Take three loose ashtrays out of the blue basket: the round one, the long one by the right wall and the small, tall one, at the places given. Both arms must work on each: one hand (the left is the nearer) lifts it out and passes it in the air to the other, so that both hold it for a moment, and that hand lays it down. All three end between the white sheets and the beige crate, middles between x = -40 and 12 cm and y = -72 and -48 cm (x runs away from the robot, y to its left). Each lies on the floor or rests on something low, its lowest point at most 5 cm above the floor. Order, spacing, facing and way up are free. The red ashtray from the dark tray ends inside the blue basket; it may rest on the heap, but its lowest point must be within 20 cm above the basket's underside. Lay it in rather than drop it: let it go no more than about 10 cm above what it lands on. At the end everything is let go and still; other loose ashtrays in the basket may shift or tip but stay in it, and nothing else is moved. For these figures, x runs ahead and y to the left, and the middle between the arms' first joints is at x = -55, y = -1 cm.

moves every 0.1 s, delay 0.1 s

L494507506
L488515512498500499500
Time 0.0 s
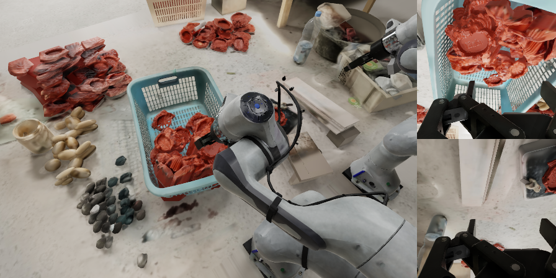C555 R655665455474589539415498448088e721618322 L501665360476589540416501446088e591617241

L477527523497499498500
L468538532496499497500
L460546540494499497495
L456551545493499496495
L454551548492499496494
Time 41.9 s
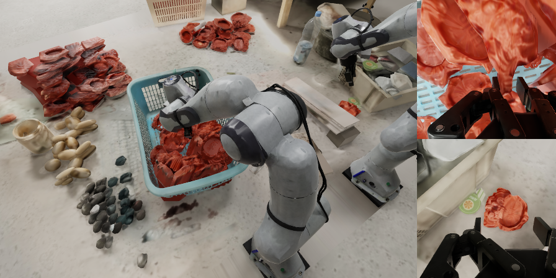C555 R695713488550583475454501411074e682597404 L478732412514599500508499400029e532606330

L499505504
L499505504
L499505504
L499505504
L499505504
L499505504
L499505504
R492495496501499502500 L498502505
R484489493501498504500 L497498506501499501490
R473481488502496507505 L493493508
R464473483502495511505 L490488509501497501490
R454465475502494514509 L486485510501496501490
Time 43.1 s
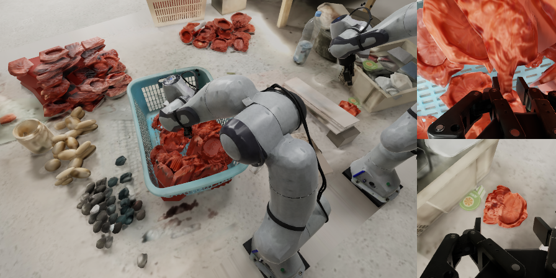C555 R691712488549584477456502410076e682597402 L478732412514599500508499400029e531607330

R450461468502493517500 L484482508500494501490
R447458463502492518507 L483479506500494501490
R445458461503491519500 L483477505500494501490
R445458460503490520505 L485470503499495501490
R444459460503490520500 L488463501499496500490
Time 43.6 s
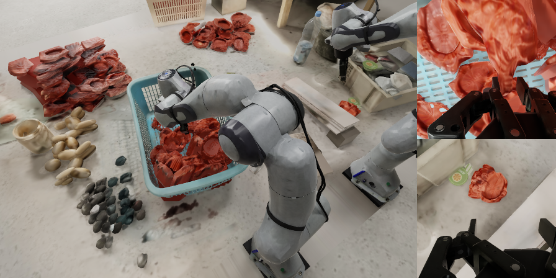C555 R672699482537591484462499407086e684593389 L473726415513599502511501401029e531607330

R445460461502490519500 L491451499
R445460461502490519500 L493440497
R445464462502490519500 L497429494500498501490
R444466462503490519500 L500420491
R443471462503490519500 L511423492500500501490
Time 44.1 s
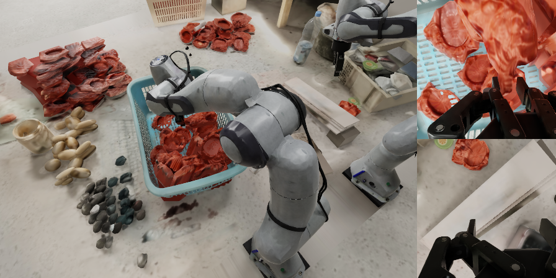C555 R651684472519598490473496404088e689591375 L470711417514599502511500401029e532605328

R442474461503489518500 L521429494500501501490
R441479461503489518500 L540446500500504500490
R439483462504490518500 L557459506501506498490
R438487463504490519500 L573471511501508497490
R438489463504490519500 L582479512502508496490
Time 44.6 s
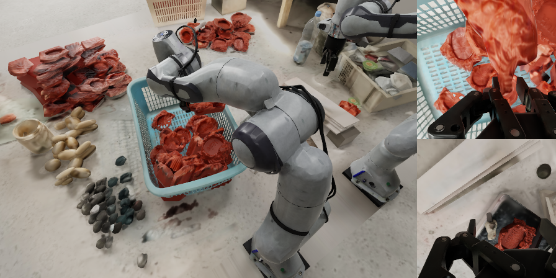C555 R629675461502600494484495401088e693591367 L481690419516599502504501400029e538600323

R439490463504491518500 L586483511502508496490
R439491463504491518500 L587485509502508496490
R439490463504491518500 L585485507502508496490
R440490464504491518500 L584486506502508496490
R442490465504491518500 L583486506502508496490
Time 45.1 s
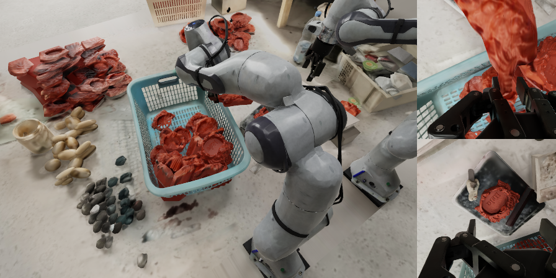C555 R604671449484599497496497400088e695592364 L512686429524597502489505401029e545598321

R445490467504491517500 L582487507502508496490
R450490469503492516500 L579487507502508496490
R455491472503493515500 L576488508502507496490
R461492477503494514500 L564489506502506497490
R466494481502495512500 L552489504502504498490
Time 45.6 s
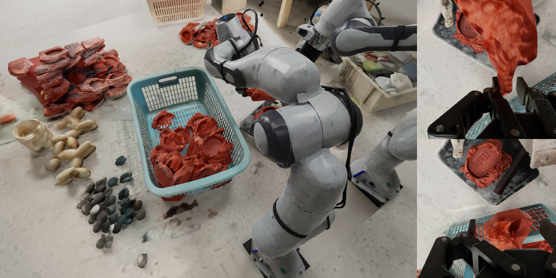C555 R583668438468595499505500400088e696592364 L544684435531595500475508403029e551597321

R479497488502496509500 L530490501
R488499493501497506500 L513491500
R495501497500498505500 L502492499501497501490
R497501499500499504500 L499492499501496501490
R497501499500499504500 L498492499501496501490
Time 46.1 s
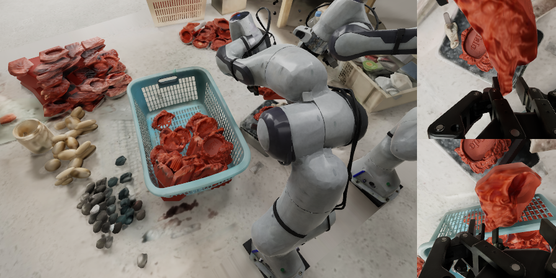C555 R577667434463593499508502400088e696592363 L554683436533594499470509405029e553597322

R497501500500499504500 L498492499501496501490
R499501500500499503500 L499492498501497501490
L499494497
L500496497
R502499500 L501500497
